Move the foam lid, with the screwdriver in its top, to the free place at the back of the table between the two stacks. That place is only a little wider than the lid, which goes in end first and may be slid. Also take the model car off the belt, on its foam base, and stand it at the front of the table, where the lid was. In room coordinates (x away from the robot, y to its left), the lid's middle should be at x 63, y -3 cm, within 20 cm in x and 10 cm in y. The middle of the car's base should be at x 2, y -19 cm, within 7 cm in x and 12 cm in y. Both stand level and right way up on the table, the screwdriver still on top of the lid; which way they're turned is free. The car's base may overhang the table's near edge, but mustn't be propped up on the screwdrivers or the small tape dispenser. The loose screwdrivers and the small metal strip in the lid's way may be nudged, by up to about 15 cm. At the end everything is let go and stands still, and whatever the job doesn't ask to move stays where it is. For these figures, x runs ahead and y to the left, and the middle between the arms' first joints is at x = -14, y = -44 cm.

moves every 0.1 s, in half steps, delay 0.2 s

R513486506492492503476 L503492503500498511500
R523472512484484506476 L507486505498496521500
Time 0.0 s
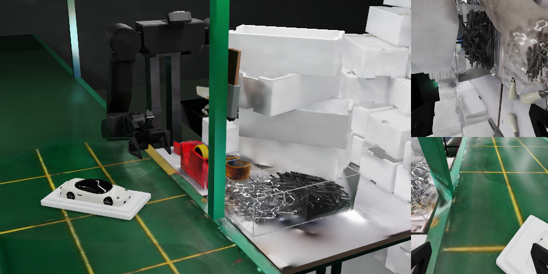C520 R458657642537535414408500460099e400669744 L554658705535536414486593533099e572643816

R538452523476474509486 L512474512496494531500
R545440532468468513500 L511474520496494540500
R551438544463466515500 L513468525495492541500
R555442550463464515500 L512470529496490546500
R560454558465460516500 L506470531496490546500
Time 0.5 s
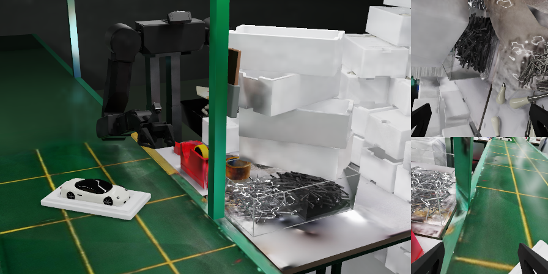C520 R465650646549526417416489447073e396668742 L554655707528543414463588531100e572641819

R558464557464460519500 L505476535496490546500
R559474565465462520500 L504478537496490546500
R561478572465462520500 L500482541497492547500
R565476587466460518500 L497482542496492546500
R564478595467458521500 L494482545496490546500
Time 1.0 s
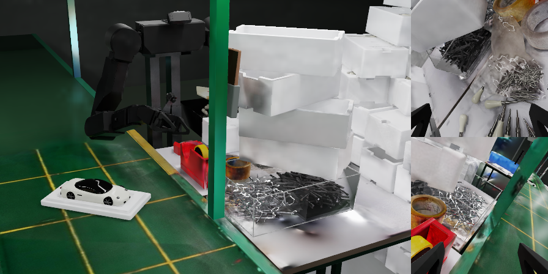C520 R481641662574511434444457430073e387664735 L553649715511549413422558523100e569637831

R561478600469458522500 L490488548497492547500
R558478599467458521500 L488488549495492548500
R550480591471456518500 L487490555497490547500
R546484585472454519500 L484492558498490549500
R537488566472454519500 L478492562496490550500
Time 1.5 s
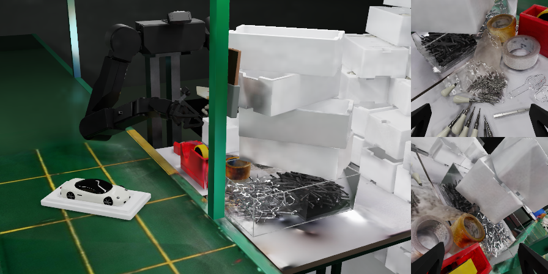C520 R497639685591514461480432430073e385660725 L550645726495546411403519516100e563630845

R532490557476452516500 L477496569497490549500
R523496547478454515500 L471500579498490549500
R522502544480452515500 L469500587498490549500e405444579
R521508537484452517500 L451506594498490545500e384440579
R521516527485454520500 L440512598499488539500
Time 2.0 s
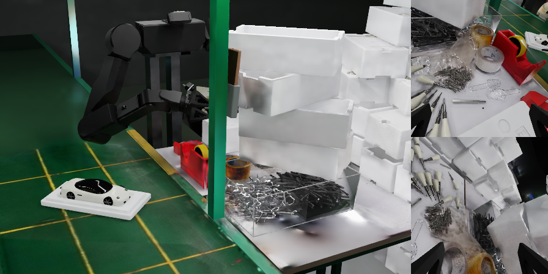C520 R506637703597523499518418445073e389654706 L542642742480537409404474511100e549618862

R522520520487456520500 L416520590502490531500
R523520523487454520500 L406526577504492521500
R529518523487454520500 L392524565503494519500
R534518521486456522500 L388524563503494519500
R537524520485458524500 L403522554503492519500e355458503
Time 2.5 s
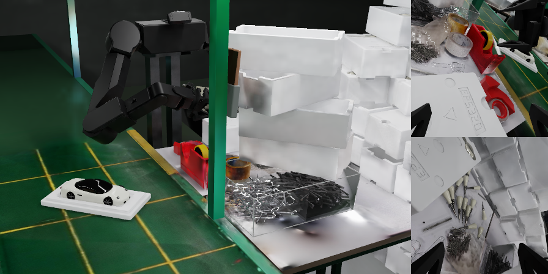C520 R510639715584539537550418471073e401642687 L522644762475528407413451509100e520604876

R540528517483458523500 L419526548504492517500e366464493
R542538518483458525500 L441524536502492510500
R543546516480460526500 L454522532504494511500
R538546512481464524500 L473514521506496507500
R534544508484470522500 L490510509505496504500
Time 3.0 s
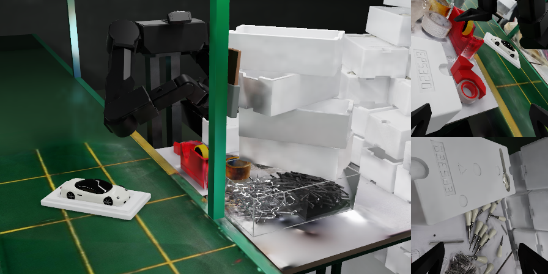C520 R519644724555558560569428507073e424627673 L500647773474525407418443508100e493595877

R527536498486480518500 L497504503e476502494
R524532495489484515500 L497504503e475504493
R515518491492492508500 L504504500
R507512483494502504500 L506504501
R502506486 L504504502
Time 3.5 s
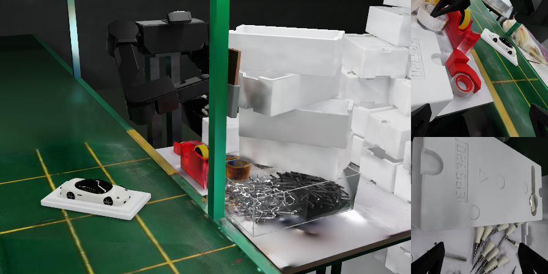C520 R525652729531570565573439532073e443614668 L497648775474526407419441507100e488593876

R501504487
R499504487
R501504487
R500504489
R500504489
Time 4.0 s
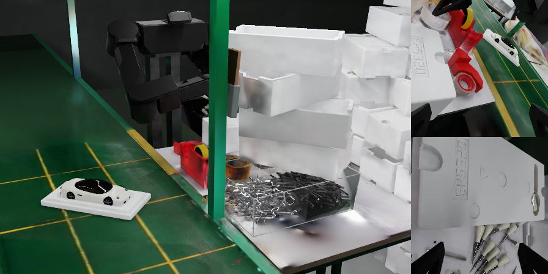C520 R526652728530571564573439532073e444612668 L498649776475526407419441505100e487593876

R499502491
R500502496
hold
hold
hold
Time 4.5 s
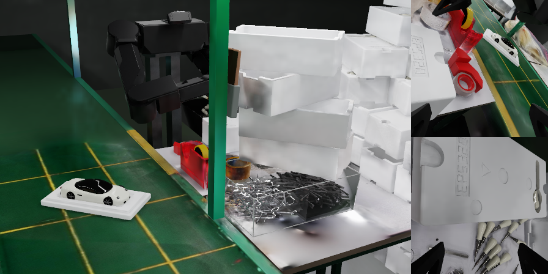C520 R526653727531571563573440532073e444612668 L498649776475526407420441505100e487593876

Re507468490
Re510440482
R494502493e515424480
R497502497e515426485
R497504501e520420489
hold
R502500494
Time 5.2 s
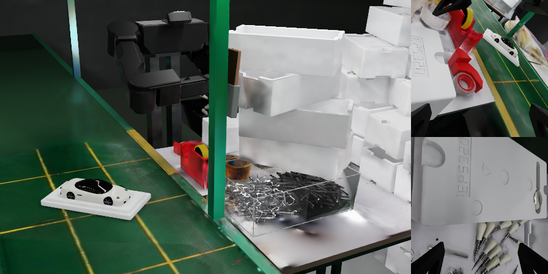C520 R525653727530571563573440533073e446601665 L498649776475526407420441505100e487593876

hold
hold
hold
R503496499
hold
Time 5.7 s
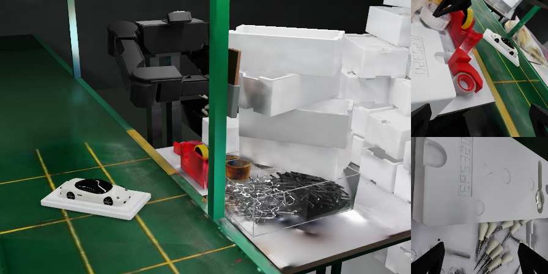C520 R525653727530572563574441532073e447596664 L498649776475526407420441505100e487593876

hold
R503520503 L501512498
R506540502 L499526497
R505566504 L500544496
R504580517 L498552495
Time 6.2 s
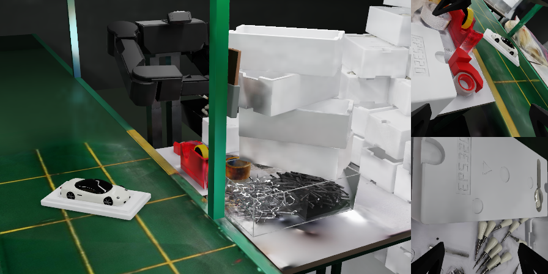C520 R526653727531571563574440532073e448594664 L498649776475526407420441505100e487593876

R500558520505498504500 L498538495
R497552516 L496534494
R501556513 L495536491
R492560523 L497536486
R487550531 L498528484
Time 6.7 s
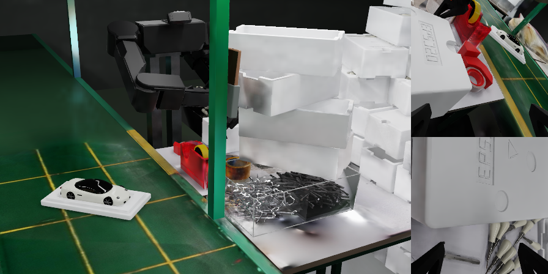C520 R528668726532572562573440532073e450602667 L499659775476527407419441504100e487602874

R490522539502494501500 L499514482
R488506549502492501500 L502502479
R485496561505490498500 L502488479496502500500
R480490572509486499500 L502480481492502499500
R479490574511484500500 L500478485493502497500e522502505
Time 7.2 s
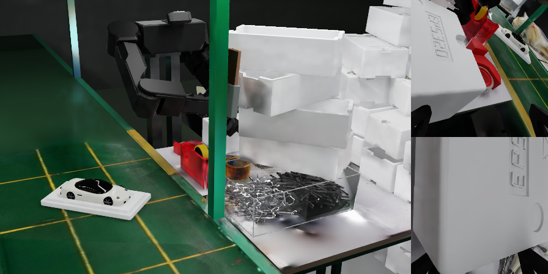C520 R526675729530573561574442532073e451607669 L501664772477528407419441503100e488609873

R477486579513482501500 L502474481493502497500e522502505
R476468577513484501500 L498456484493504497500
R474450576513484501500 L497436486491504496500
R474430576514484497500 L499420487490502498500
R473422573514486497500 L502418486491500496500
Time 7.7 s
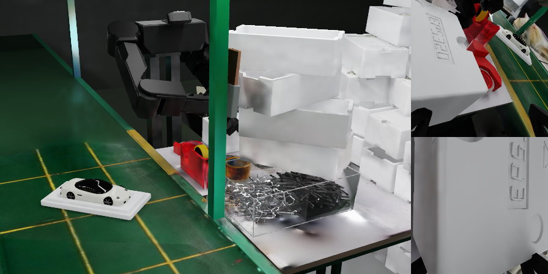C520 R526674731530573561575443532073e451607669 L501663771477528407420441502099e489608873

R471444572514484497500 L502440486492502494500
R475462574513482495500 L501462487493502497500
R475476574514482497500 L503476488494502498500
R473476573514482497500 L503478488493502497500
R473476573514482497500 L502478490493502497500
